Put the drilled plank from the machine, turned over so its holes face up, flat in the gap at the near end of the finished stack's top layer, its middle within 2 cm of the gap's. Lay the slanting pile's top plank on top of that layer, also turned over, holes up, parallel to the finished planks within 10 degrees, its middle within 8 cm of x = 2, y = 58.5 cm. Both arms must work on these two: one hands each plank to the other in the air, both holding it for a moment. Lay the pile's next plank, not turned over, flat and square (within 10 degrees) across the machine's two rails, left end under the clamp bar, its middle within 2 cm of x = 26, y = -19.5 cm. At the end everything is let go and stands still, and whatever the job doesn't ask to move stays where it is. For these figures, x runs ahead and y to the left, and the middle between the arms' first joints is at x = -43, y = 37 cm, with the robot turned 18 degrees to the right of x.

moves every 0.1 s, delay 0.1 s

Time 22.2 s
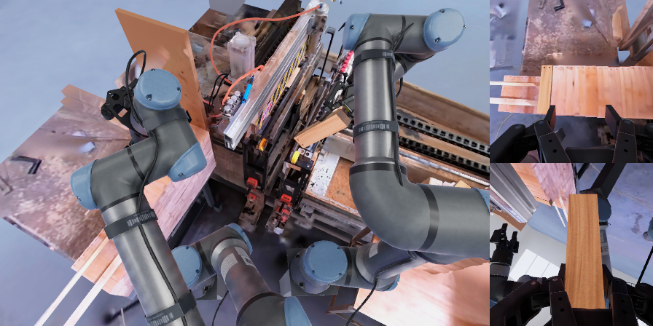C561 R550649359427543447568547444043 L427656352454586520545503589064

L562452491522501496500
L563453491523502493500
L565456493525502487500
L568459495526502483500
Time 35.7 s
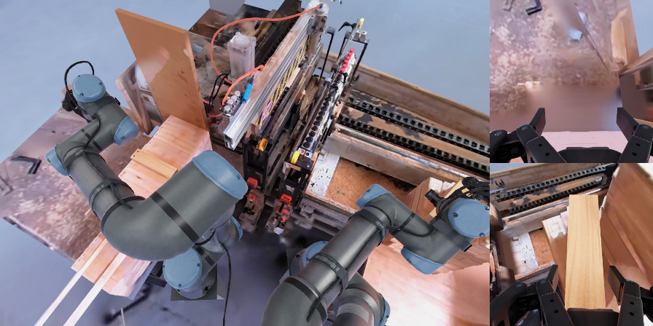C561 R647705322544582536563500423054 L367702395464591520548500588087

R500499500500500500460
R500500500500500500460
R500500500500500500460
R500500500500500500460
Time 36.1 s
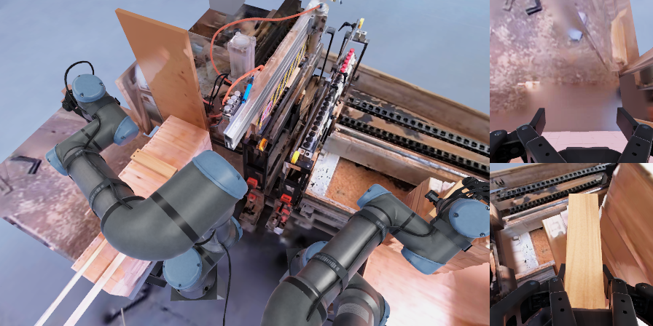C561 R647705322544582536563500423043 L367702395464591520548500588087

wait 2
R500497500
R500495500
R500485501
R500477501
R502468514499495500490
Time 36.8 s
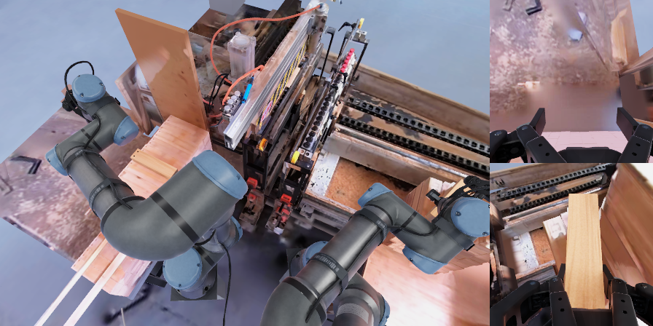C561 R647702322544582536563500423043 L367702395464591520548500588087

R504465525498490500490
R506469547496482501490
R506475559495477502490
R505482571494474502490
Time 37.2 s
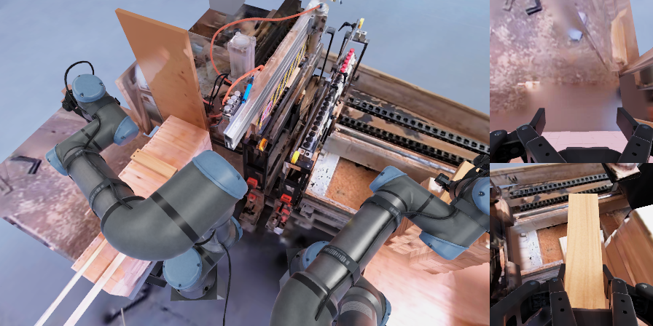C561 R649690333538584540574498433043 L367702395464591520548500588087

R504484572495473502490
R501487574496473502490
R500489574496473502490
R496493575496474502490
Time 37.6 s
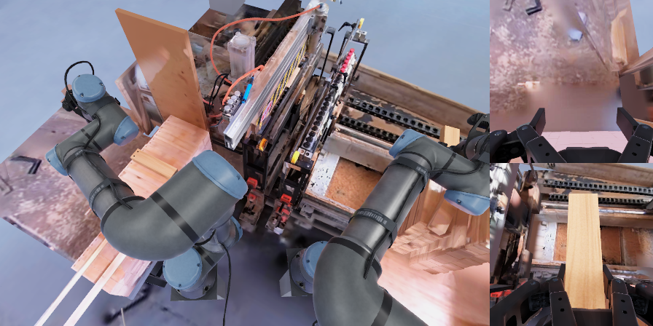C561 R650685360521587544593497462043 L367702395464591520548500588087

R495496575497474501490
R492499575498475502490
R490501574499475502490
R486504574499475502490
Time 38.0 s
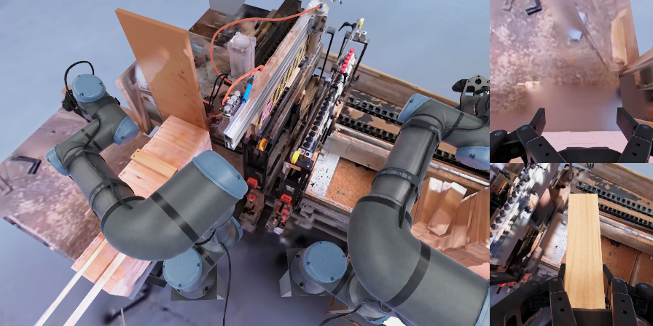C561 R648683387504589546600498494043 L367702395464591520548500588087

R484506573499475501490
R481509572500475501490
R479511571500476502490
R475514570501476503490
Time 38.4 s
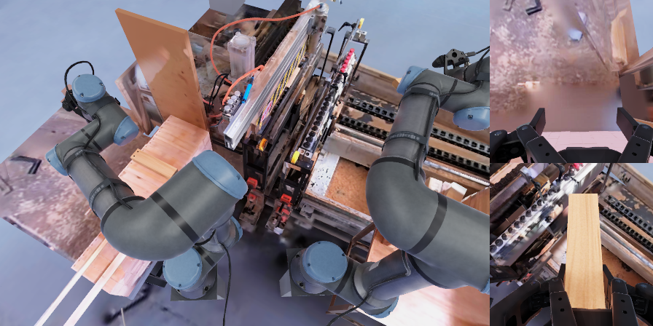C561 R642685414488589544597500526043 L367702395464591520548500588087

R473516569501476502490
R470519566502476502490
R468520565502477502490
R465523563502478503490
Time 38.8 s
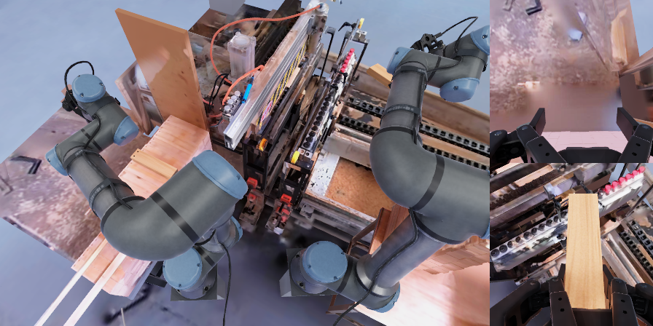C561 R632691439473588540584501554043 L367702395464591520548500588087

R463525561502478503490
R461527558503478503490
R459528556504478504490
R458529551504480504490
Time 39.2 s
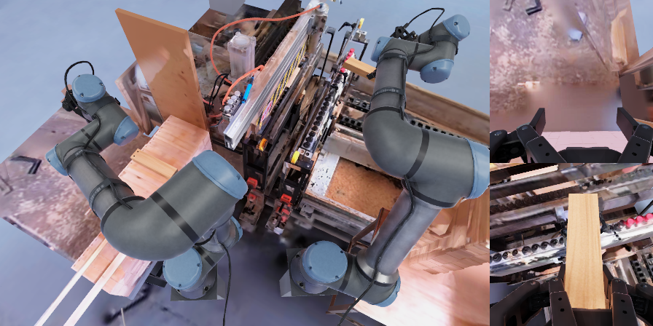C561 R619700461460585533566502575043 L367702395464591520548500588087

R459529547503481504490
R469523534502486502490
R478517524502490502490
R489508510501496501490
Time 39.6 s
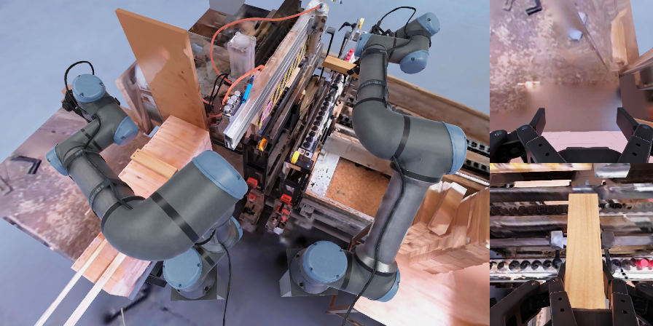C561 R606709477450582527548501588043 L367702395464591520548500588087

R495503505
hold
hold
hold
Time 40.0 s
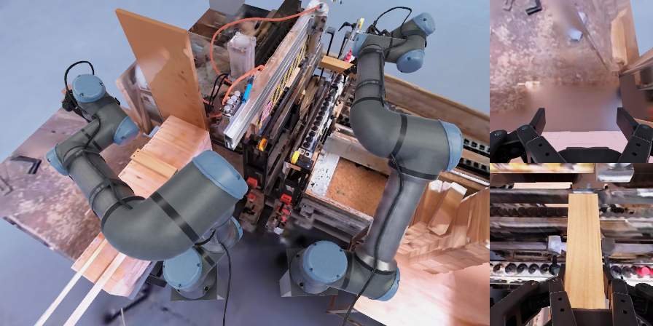C561 R604710479449582526546500589043 L367702395464591520548500588087

hold
R497504501
R494507503
R486513507
R481517510
R474517512
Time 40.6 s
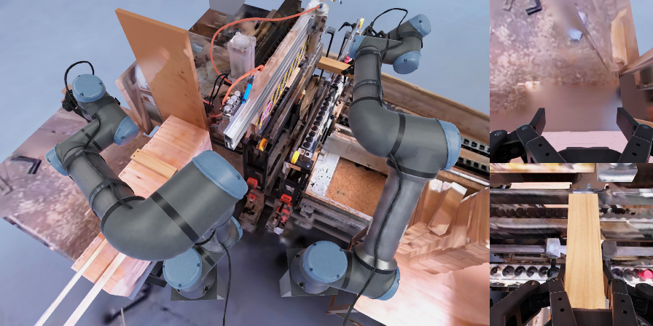C561 R601713481448582526546500589043 L367702395464591520548500588087

R473514514
R472510514
R473507514
R475503512
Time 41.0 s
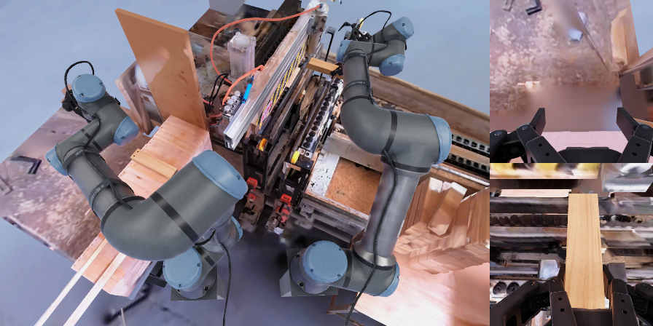C561 R591718486448582526546501589043 L367702395464591520548500588087

R477502512
R482501510
R484502508
R491502504
